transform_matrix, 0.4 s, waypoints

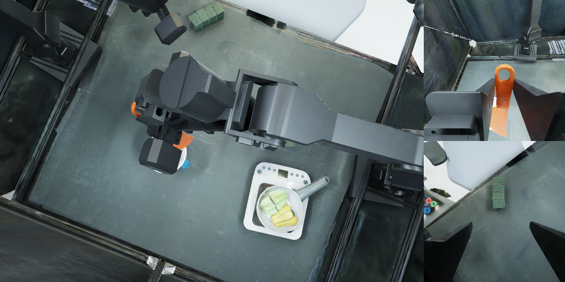R -171 -198 142, -38 27 -89, 63 78 -3, 86. L 99 -111 306, 22 -78 -59, -97 -13 -19, 21. Camera 136 25 774, -8 -3 -100, -37 93 0
right matrix: -0.680 0.628 -0.379 -0.171 0.570 0.778 0.266 -0.198 0.461 -0.035 -0.887 0.142; gripper: 0.086
left matrix: -0.068 -0.974 0.215 0.099 -0.618 -0.128 -0.776 -0.111 0.783 -0.186 -0.593 0.306; gripper: 0.021

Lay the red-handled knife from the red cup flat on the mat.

left matrix: -0.227 -0.967 0.114 -0.006 -0.896 0.162 -0.413 -0.061 0.381 -0.196 -0.904 0.143; gripper: 0.009
